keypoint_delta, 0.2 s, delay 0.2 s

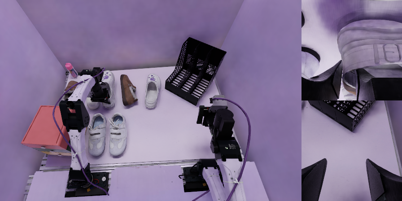R 256 693 358, 4 40 92, 100 -2 -3, 66. L -301 860 533, -2 100 -7, -7 7 100, 20. Camera 924, -2 85 53, 100 3 0

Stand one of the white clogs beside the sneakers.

L500447496503499489500503528
